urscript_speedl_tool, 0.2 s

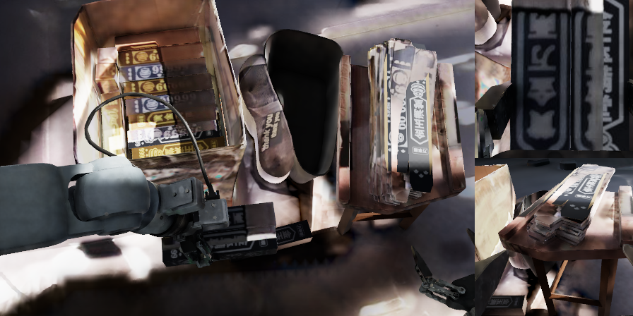R 340 833 215, -29 26 92, 95 2 30, 101. L -35 885 234, 43 90 7, 14 1 -99, 82. Camera 1215, 0 92 40, 100 0 0

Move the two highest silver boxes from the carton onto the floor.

speedl(in_tool([0.000, 0.000, 0.000, 0.00, 0.00, 0.00]), a=5) # right
rq_move(0) # right
speedl(in_tool([-0.056, 0.076, 0.251, 0.00, 0.00, 0.00]), a=5) # left
rq_move(58) # left
